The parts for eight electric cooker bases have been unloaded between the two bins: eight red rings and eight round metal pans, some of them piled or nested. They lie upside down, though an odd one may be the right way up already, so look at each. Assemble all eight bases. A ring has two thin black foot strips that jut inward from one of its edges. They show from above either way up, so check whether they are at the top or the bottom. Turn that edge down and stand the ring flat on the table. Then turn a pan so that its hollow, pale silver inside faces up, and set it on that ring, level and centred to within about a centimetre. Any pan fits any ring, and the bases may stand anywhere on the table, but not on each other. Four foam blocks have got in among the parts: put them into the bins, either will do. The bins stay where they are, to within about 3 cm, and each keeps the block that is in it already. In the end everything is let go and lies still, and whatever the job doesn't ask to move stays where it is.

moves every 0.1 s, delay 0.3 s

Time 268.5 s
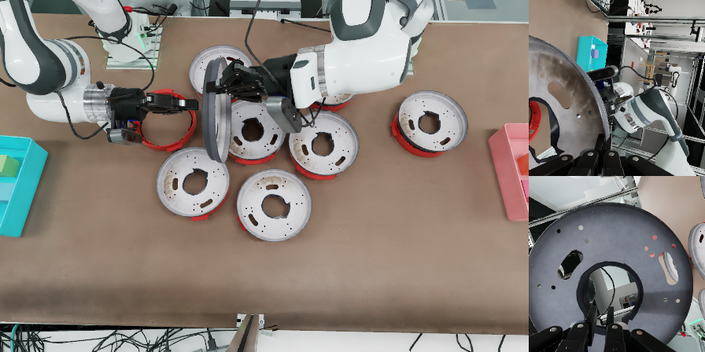C571 R455661351600501500499594535014e366597453 L470638346406533507466406495004e602604436

R431448513499502500540 L491538537453522488497
R438451512499502500534 L486540537453524487497
R453461510499501499522 L482543538454526487497
R465469507499501499509 L480545538455528487497
R480482504 L477547539457530486497
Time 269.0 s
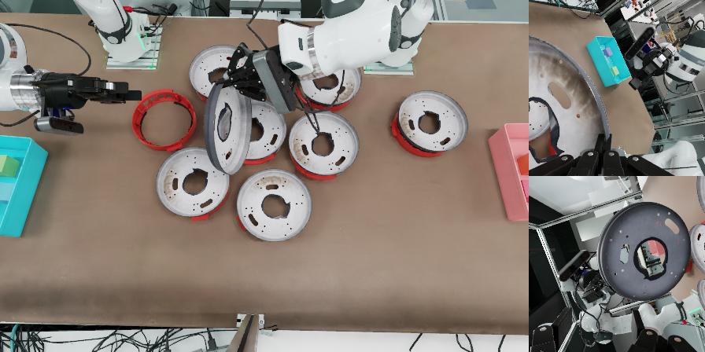C571 R426646352600501499500594535071e360594461 L471651358414551506459425552004e604601444

R491491503 L474549538458532485497
R497496503 L470552536459534485497
R499497503 L466554534461535486497
R499497503 L463557533463537486497
R499497502 L462558532465538485497
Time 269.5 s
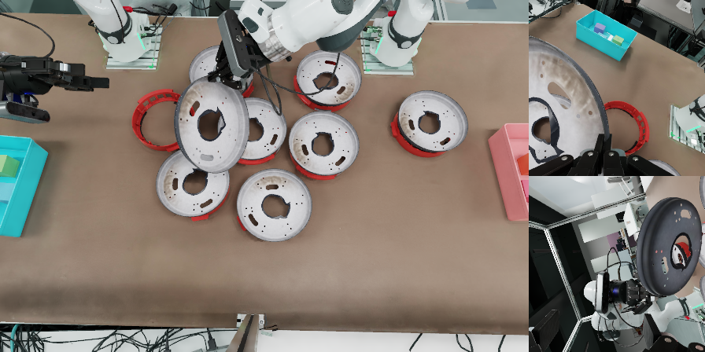C571 R415637353600500498500594535087e358594467 L463668374428569501477474594004e599601447

R499497502 L462558531467540484497
R498497502 L460556528468541484497
R498497502 L459553523470542484497
R498498501 L460553521472543483497
R498499501 L462555519474544481497
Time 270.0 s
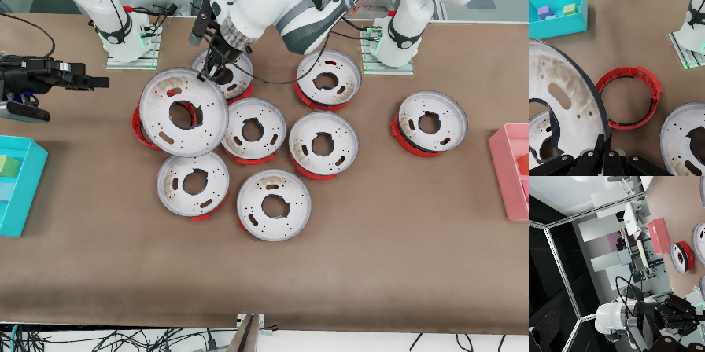C571 R415637354600500498500594535087e358594467 L452689390444583497524519595004e590606445

L463557517476545480497
L465559514480541482497
L467561511483537484497
L474555504488525488497
L481549499492516492497
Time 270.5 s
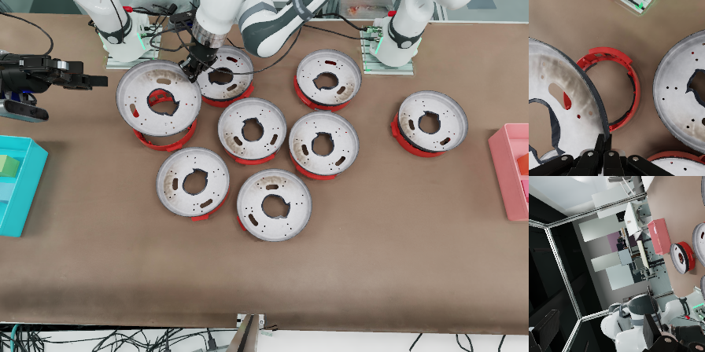C571 R415636354600500498501594534087e358594467 L440709402461592493574536558004e576617441

L488531494495509495497
L494516491496505497497
L496504491497504498497
L497499492497503498497
L498499494497503498497
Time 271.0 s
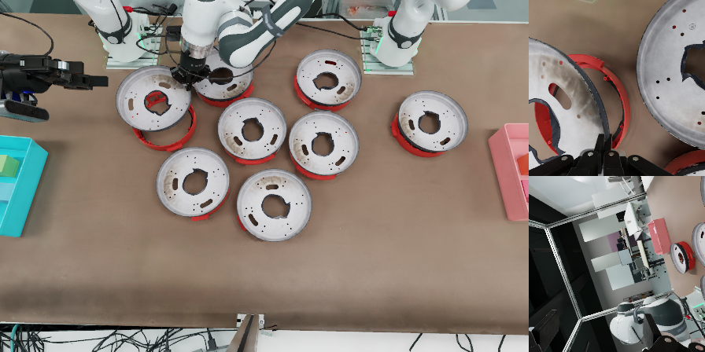C571 R415637354600500498501594534087e358594467 L433727407469595492589531533004e565629439

L499502495498502498497
L499503496498502498497
L499504498
L498503499
L498503500
